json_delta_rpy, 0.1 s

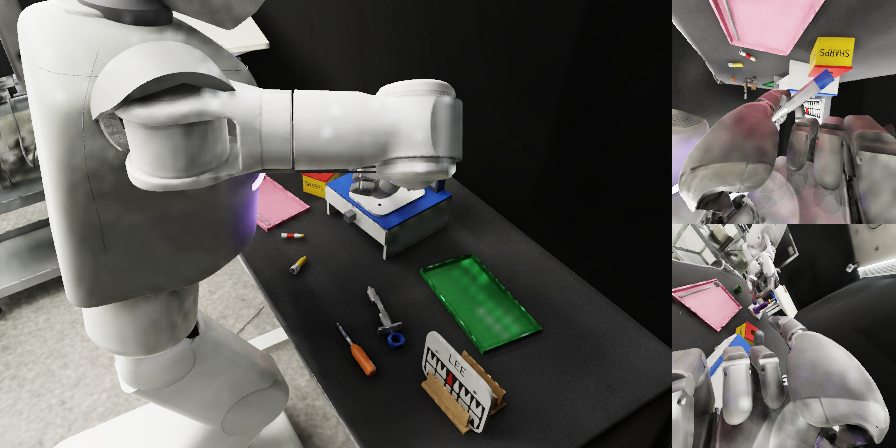R 394 45 199, -46 88 -8, -22 -3 98, 19, tips -48 -80 195, -45 -105 194, -30 -74 98, -9 -79 96, 11 -86 85. L 321 263 127, 38 -59 -71, 86 -6 51, 15, tips -47 82 193, -47 107 195, -25 80 101, -5 81 94, 14 86 83. Camera -126 -782 819, 40 66 -63, 86 -52 0

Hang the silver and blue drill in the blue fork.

{"right": {"position": {"x": 15.8, "y": -1.5, "z": 7.0}, "rotation": {"roll": -3.1, "pitch": -7.4, "yaw": 3.1}, "grip": 0.23}, "left": {"position": {"x": -3.7, "y": 21.8, "z": -6.9}, "rotation": {"roll": -2.5, "pitch": 0.7, "yaw": 7.4}, "grip": 0.00}}
